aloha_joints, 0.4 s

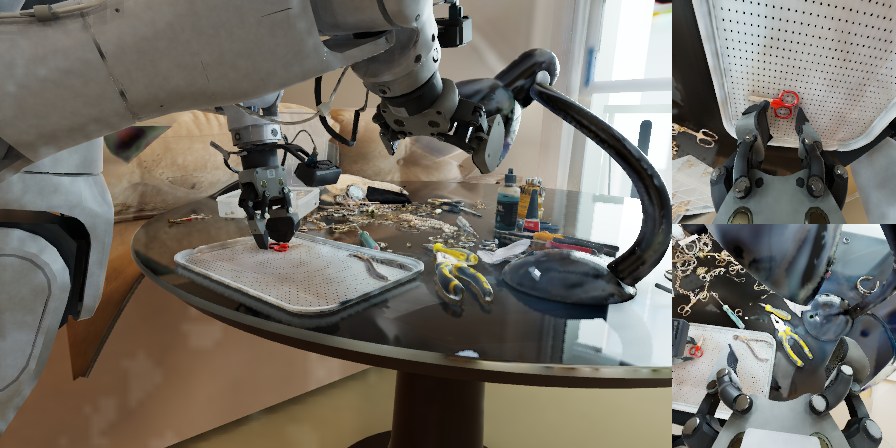R joints -109 -79 124 -133 -51 -30 63, 350 -339 161, 77 23 -59, 28 -96 -2, 121. L joints 32 -80 -3 -94 40 10 -75, 272 -72 17, 5 -18 -98, -95 -30 0, 32. Camera -97 -686 198, 62 76 -21, 78 -63 1
[0.561, -1.398, -0.047, -1.636, 0.701, 0.176, -1.310, 0.26, -1.898, -1.381, 2.167, -2.329, -0.886, -0.517, 1.095, 1.00]

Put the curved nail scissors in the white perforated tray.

[0.543, -1.395, -0.058, -1.663, 0.691, 0.187, -1.338, 0.26, -1.898, -1.381, 2.167, -2.329, -0.886, -0.517, 1.095, 1.00]
